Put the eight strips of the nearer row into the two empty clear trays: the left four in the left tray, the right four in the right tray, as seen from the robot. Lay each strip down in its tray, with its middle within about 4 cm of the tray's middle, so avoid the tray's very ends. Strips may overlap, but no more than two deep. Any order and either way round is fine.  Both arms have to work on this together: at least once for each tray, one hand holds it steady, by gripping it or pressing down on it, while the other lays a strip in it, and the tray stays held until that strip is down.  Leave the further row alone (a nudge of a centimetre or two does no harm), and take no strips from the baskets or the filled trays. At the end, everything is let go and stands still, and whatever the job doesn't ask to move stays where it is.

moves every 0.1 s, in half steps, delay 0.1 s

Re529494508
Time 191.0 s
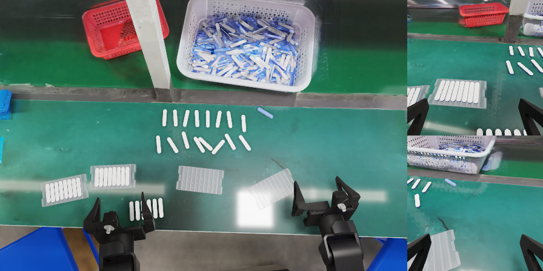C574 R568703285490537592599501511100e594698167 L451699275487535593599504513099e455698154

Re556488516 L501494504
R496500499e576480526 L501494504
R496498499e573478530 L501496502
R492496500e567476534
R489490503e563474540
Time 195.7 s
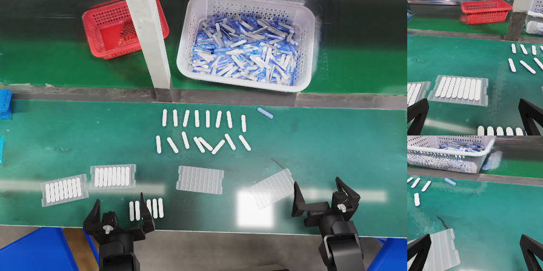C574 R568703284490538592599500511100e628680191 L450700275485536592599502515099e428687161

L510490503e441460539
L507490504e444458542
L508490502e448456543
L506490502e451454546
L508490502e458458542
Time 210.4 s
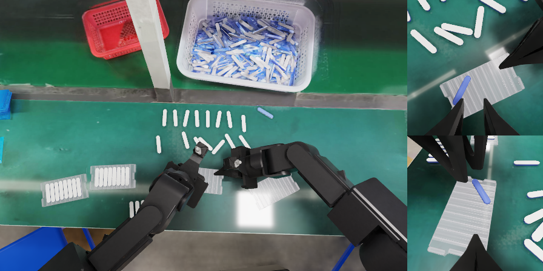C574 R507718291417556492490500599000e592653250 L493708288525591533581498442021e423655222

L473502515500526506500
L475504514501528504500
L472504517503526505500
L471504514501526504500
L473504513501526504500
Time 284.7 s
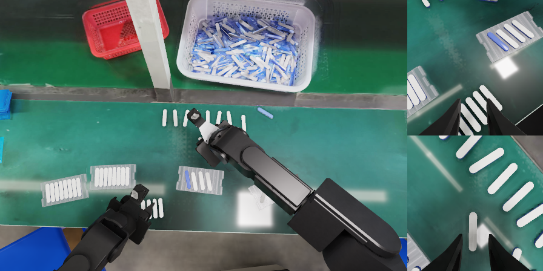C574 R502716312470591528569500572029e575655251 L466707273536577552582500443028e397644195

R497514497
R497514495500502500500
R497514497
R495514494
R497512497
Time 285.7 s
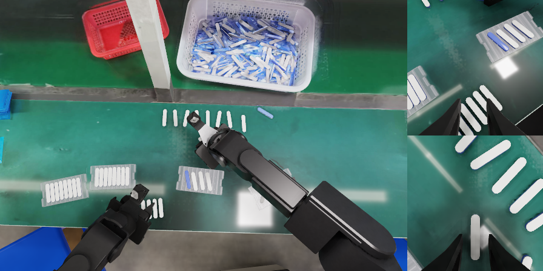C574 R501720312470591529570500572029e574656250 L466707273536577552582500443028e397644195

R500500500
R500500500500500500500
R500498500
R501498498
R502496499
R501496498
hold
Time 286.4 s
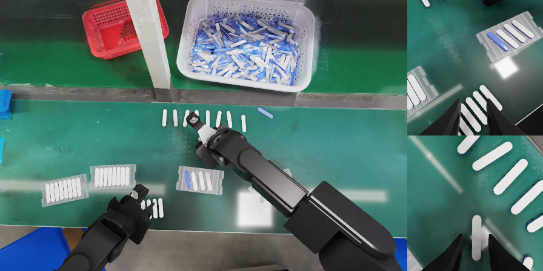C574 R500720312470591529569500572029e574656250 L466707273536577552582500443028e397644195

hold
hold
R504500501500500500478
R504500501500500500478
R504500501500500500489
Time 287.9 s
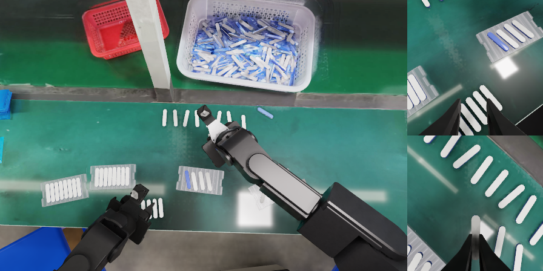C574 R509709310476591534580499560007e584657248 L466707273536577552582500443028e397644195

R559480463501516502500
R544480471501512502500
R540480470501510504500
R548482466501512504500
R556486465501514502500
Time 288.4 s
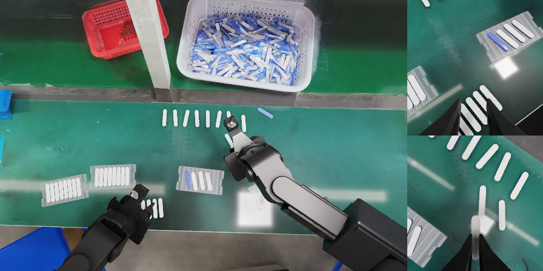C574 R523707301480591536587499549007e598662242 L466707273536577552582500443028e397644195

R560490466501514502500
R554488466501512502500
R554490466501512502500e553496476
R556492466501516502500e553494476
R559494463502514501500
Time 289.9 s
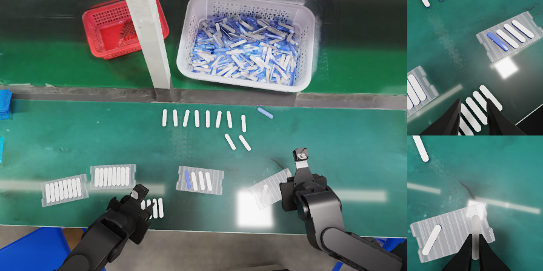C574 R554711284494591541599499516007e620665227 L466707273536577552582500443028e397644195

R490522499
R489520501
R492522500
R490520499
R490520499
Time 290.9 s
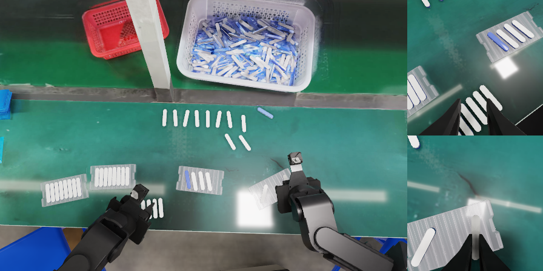C574 R553717284494591541599499516007e618668226 L466707273536577552582500443028e397644195

R491502502
R493502502
R491502502
R493502502
R493502502
R493502502
R493502502
R493502502
R493500502
R497500503
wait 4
R499498502500500500509
R499498502500500500509
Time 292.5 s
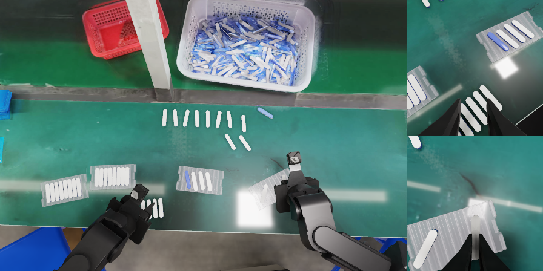C574 R552717284494591540599500515009e618668226 L466707273536577552582500443028e397644195

R499498502500500500506
hold
hold
hold
R503472505502500499500
R507446511504500499500
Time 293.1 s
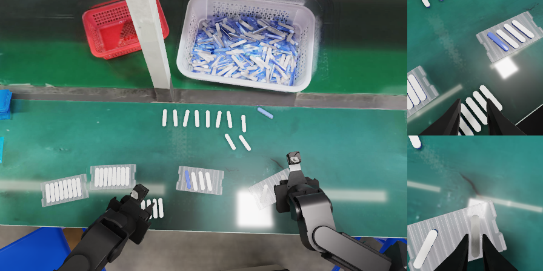C574 R553717283494592538599500515015e617667227 L466707273536577552582500443028e397644195

R493438523508492500513
R486450527506486500513
R471474533502484499508
R456482543501486498500
R465490535501492498500
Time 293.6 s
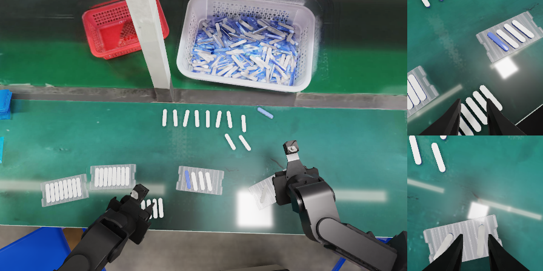C574 R547707291490591541597500524028e615663232 L466707273536577552582500443028e397644195

R457496533501492498500e463480539
R457502539499490498500e461478541
R456496552502490494500
R445496551501490498500
R447504547499490498500
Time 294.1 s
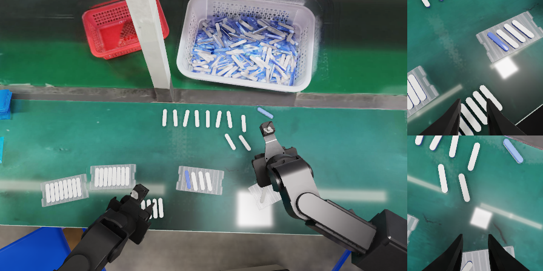C574 R534705301485591539594501534028e605659241 L466707273536577552582500443028e397644195

R457506548499492496500
R454506549499490496500
R454508549501490496500
R470510537501494496500
R482514524499492498500
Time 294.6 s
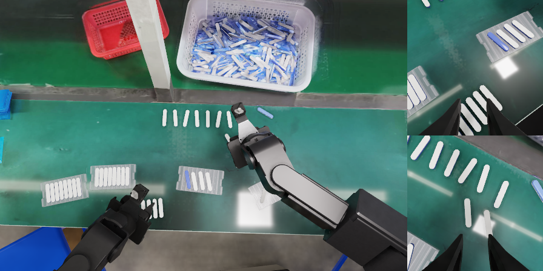C574 R521706311482591538591501542028e593656248 L466707273536577552582500443028e397644195

R487516521499488498500
R497526518499494496500
R496530507
R497534497
R501530498
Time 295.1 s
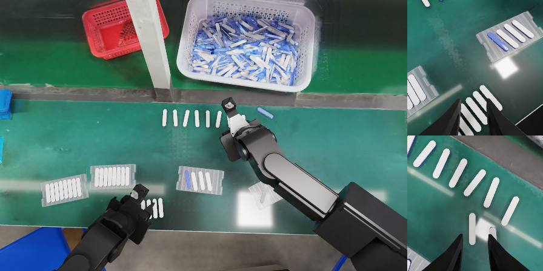C574 R518710315480591537588500547028e588655249 L466707273536577552582500443028e397644195

R502530494
R500530492
R498526491
R500526494
R500526494
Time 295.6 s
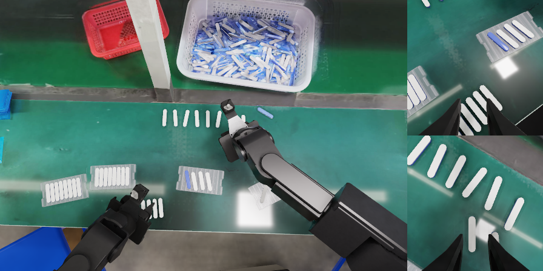C574 R518714315480591537589500546028e586656249 L466707273536577552582500443028e397644195

R500522492
R500516492
R500512494
R500510494
R500508494
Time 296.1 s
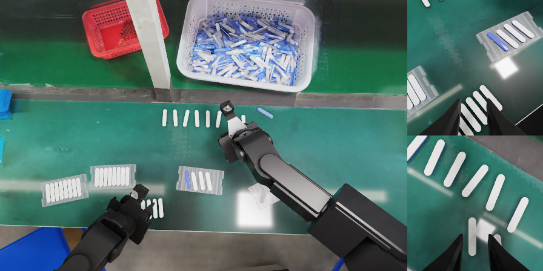C574 R518716315481591537589500546028e586657249 L466707273536577552582500443028e397644195

R500508494
R500508494
R500508494
R500508494
R502506494
R501504496
hold
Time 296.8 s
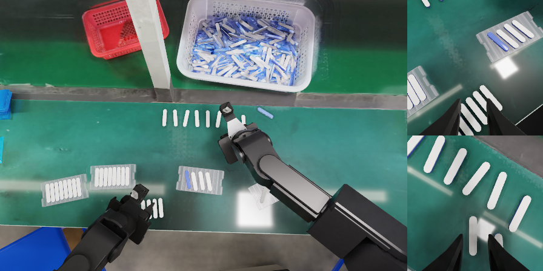C574 R518717314481591536588500547028e586657249 L466707273536577552582500443028e397644195

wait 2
R501506498
R499512498
R497514497
R497516497
R499516498
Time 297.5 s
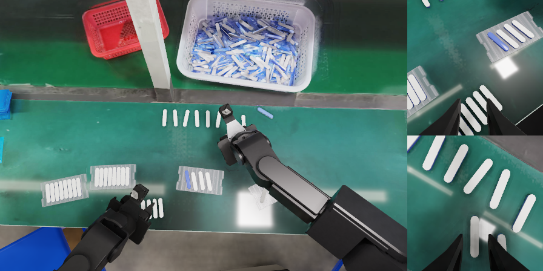C574 R517718314481591536588500547028e585658248 L466707273536577552582500443028e397644195

R501516498
R502512501
R502504501
hold
hold
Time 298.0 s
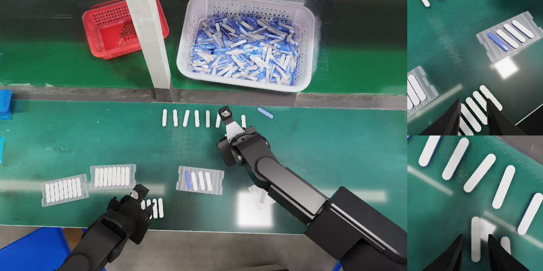C574 R518720314481591536588500547028e584658248 L466707273536577552582500443028e397644195

hold
R499500502501500498479
R499500502500500500479
R498500501500500500490
R503500503
hold
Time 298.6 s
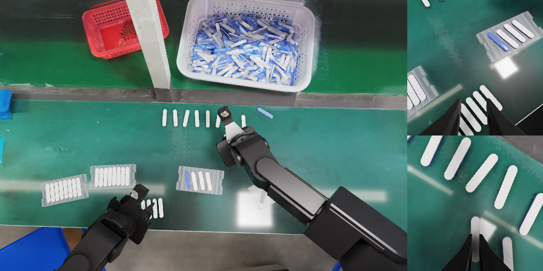C574 R517720313481591536588500547008e585658248 L466707273536577552582500443028e397644195

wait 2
R510472509502502499500
R516444517504502499500
R517434505506506502500
R526434497506512502500
R532452470503510503500
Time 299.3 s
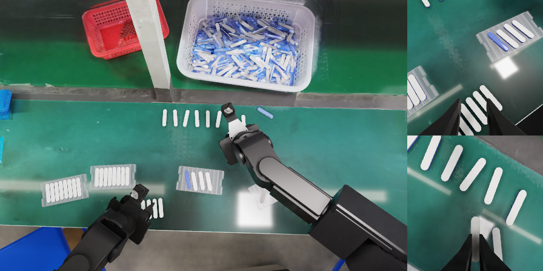C574 R521713313485592537591498542008e588657248 L466707273536577552582500443028e397644195

R538460457503510503500
R533476460501506502500
R536484456501506502500
R541482454503508503500
R545484447503506503500
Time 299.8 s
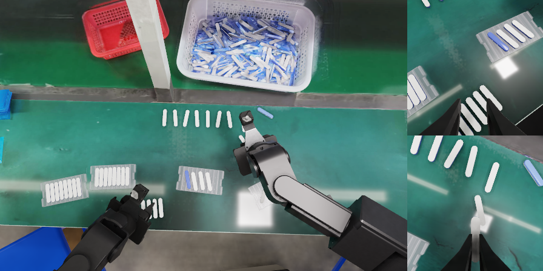C574 R530708303488591539594498533008e599659244 L466707273536577552582500443028e397644195

R552490444501508502500
R548488443501508502500
R544488444501508502500
R547492447501510502500
R547494447501510502500
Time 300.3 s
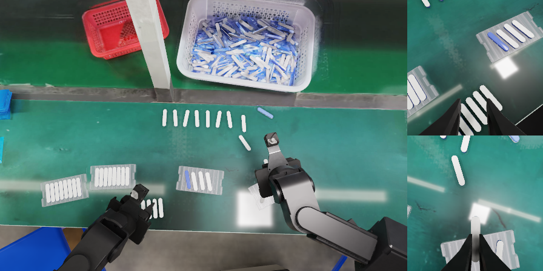C574 R542707290492591540597498524008e611661237 L466707273536577552582500443028e397644195

R535496458501506502500
R526498470501508502500
R521500479501512502500e515496492
R511514484501508502500e509502492
R507524492
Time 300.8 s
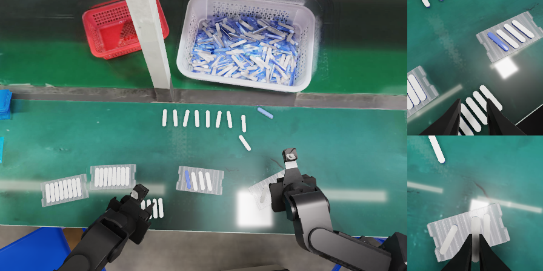C574 R548709284494591542599500515008e616663232 L466707273536577552582500443028e397644195

R500528494
R502530494
R497522497
R494518498
R494516498
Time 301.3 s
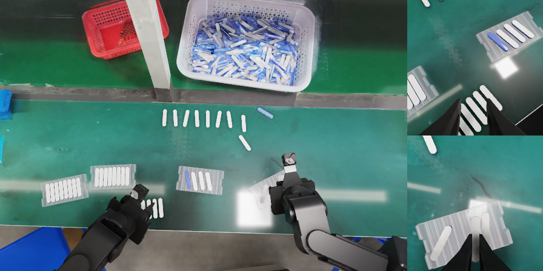C574 R549714283495591542599499515008e616665230 L466707273536577552582500443028e397644195

R497518497
R497516497
R499512498
R498504499
hold
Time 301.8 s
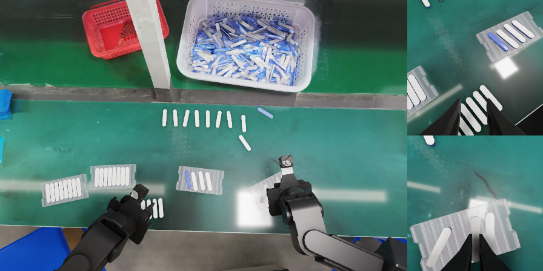C574 R548718283495591541599498516008e615667230 L466707273536577552582500443028e397644195

hold
hold
hold
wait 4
R501500498500500500509
R500500500500500500509
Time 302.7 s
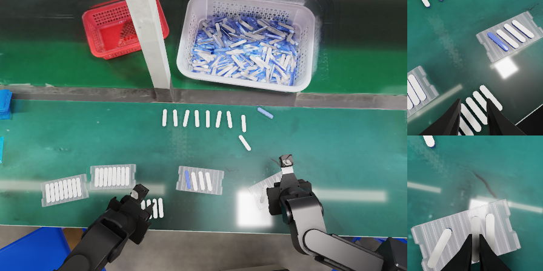C574 R548717283495591541599499515010e615667230 L466707273536577552582500443028e397644195

R500500500500500500506
hold
hold
hold
R505472506
R509446511502500499500
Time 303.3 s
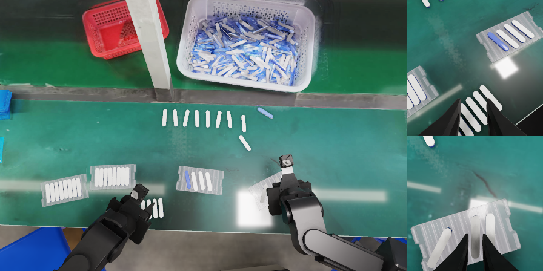C574 R548718282495592539599499515015e615666230 L466707273536577552582500443028e397644195

R496436528506488500514
R490442541508480500514
R481466549502480499508
R474480559501482498500
R485486558503490497500
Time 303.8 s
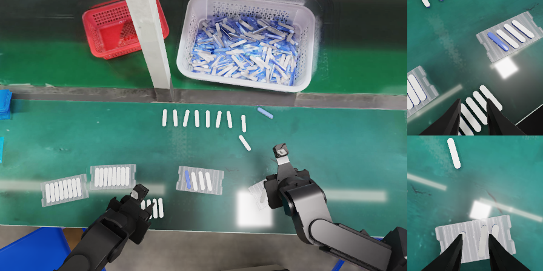C574 R543708290488591539595500530029e614660236 L466707273536577552582500443028e397644195

R473490557502490499500
R468494559500488500500
R471490569501490498500
R469492570501488498500
R470500573501486498500
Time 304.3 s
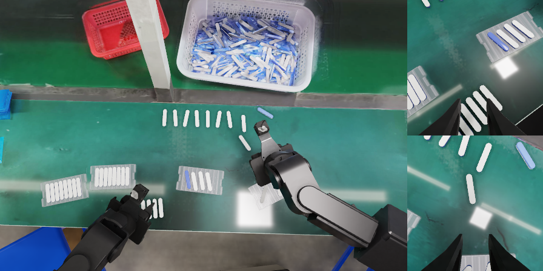C574 R534706302482591536590501543029e606656243 L466707273536577552582500443028e397644195

R483502558501492498500
R491506543501490498500
R492512535501484498500
R500522529501492496500
R500526515
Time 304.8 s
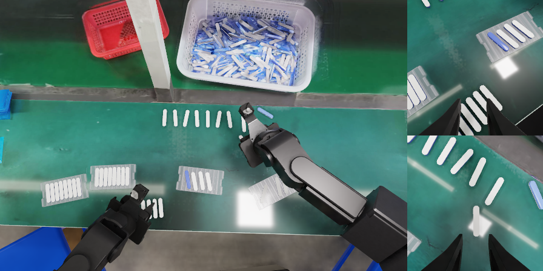C574 R528708312477591534585502553029e600653247 L466707273536577552582500443028e397644195

R501532502
R500528500
R501528496
R502526494
R502522499
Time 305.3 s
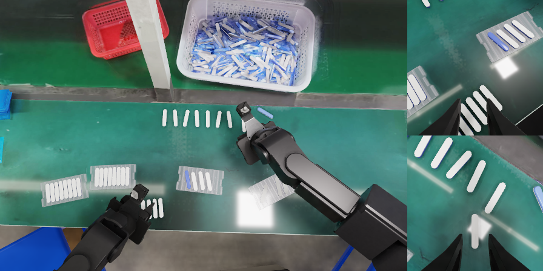C574 R528713313477591535585501553029e597654248 L466707273536577552582500443028e397644195

R502522499
R501524496
R502520494
R503514497
R502508499
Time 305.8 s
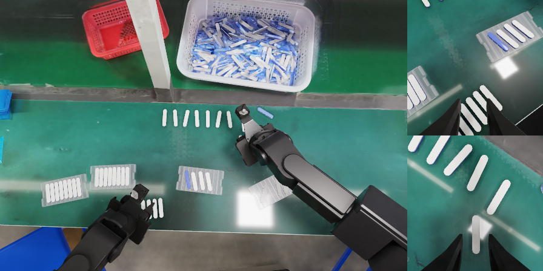C574 R527716313477591534585502553029e596655248 L466707273536577552582500443028e397644195

R502506499
R502506499
R502506499
hold
hold
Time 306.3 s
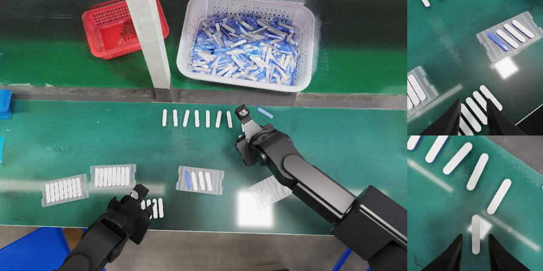C574 R528716313478591534585501553029e596655248 L466707273536577552582500443028e397644195

hold
hold
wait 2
R500504500
R500508500
R500510500
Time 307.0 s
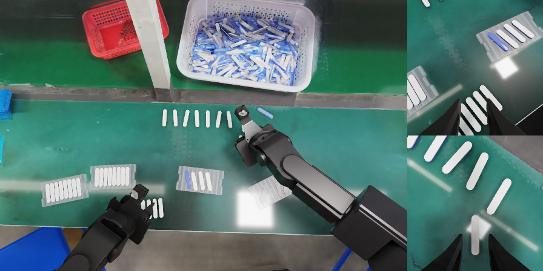C574 R528717313478591535585500553029e596655248 L466707273536577552582500443028e397644195

R501514498
R502514499499500498500
R503516497
R502514499
R501516498
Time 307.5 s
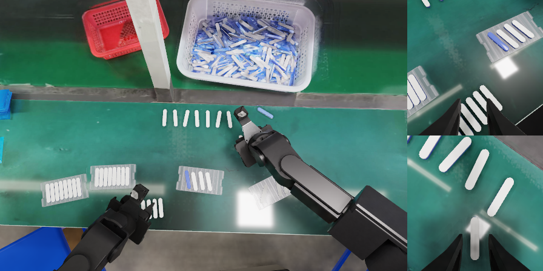C574 R527720313478591535585500553029e595656248 L466707273536577552582500443028e397644195

R501512498
R501506496
R503504497
R502502499
R501504496
R503504497
R503504497
R503504497
R503504497500500500478
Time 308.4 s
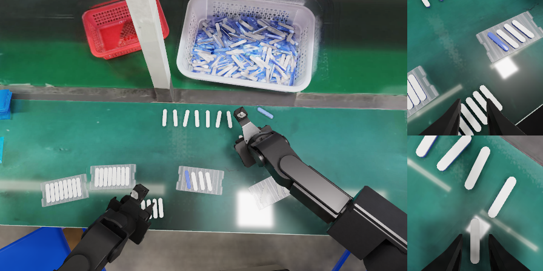C574 R527720313479591535585500553029e594656248 L466707273536577552582500443028e397644195

R501504496500500500478
R503504497501500498489
R503504497
R503504497
R503504497
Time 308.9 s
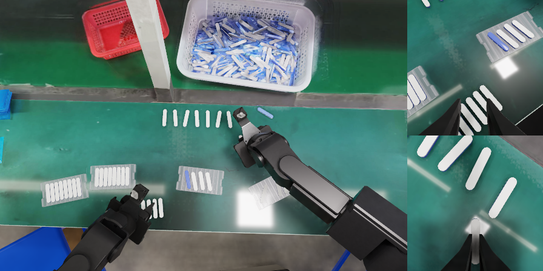C574 R527720313479591535584499554008e595656247 L466707273536577552582500443028e397644195

R509476505
R515446513502502499500
R517434499504510501500
R524428490506518502500
R525446459503518503500
R521460442503514505500
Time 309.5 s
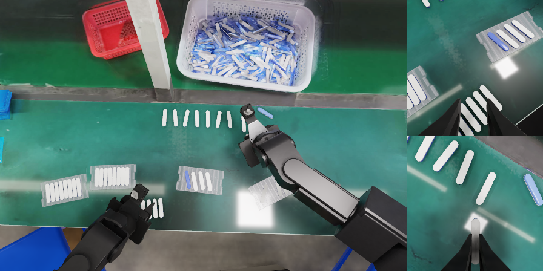C574 R532710311485591538590497543008e600655246 L466707273536577552582500443028e397644195

R520478439501508504500
R526484441499510504500
R528480440501514504500
R531484432501512504500
R532492428499512504500
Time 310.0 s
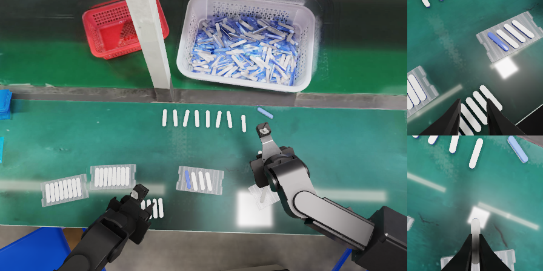C574 R538708295489591539595498532008e608658240 L466707273536577552582500443028e397644195

R533494431501514502500
R524496440499510502500
R519502451498512501500
R520506462499518502500
R508520473499510502500
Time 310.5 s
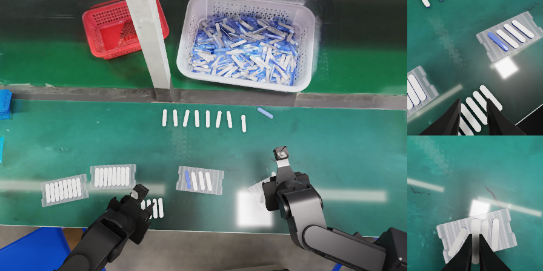C574 R545708284494591541599499517008e613662235 L466707273536577552582500443028e397644195

R501532484
R500530494
R501526498e497504497
R499520498e496504499
R501516498
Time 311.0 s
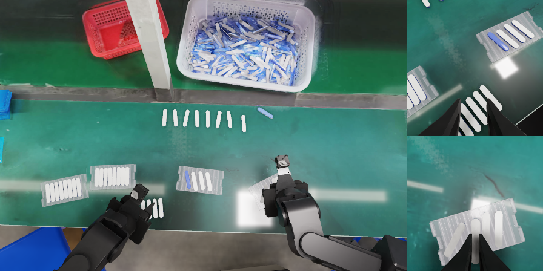C574 R545714281494591541599499516008e613665232 L466707273536577552582500443028e397644195

R499514502
R499518498
R499518498
R501512498
R502506499
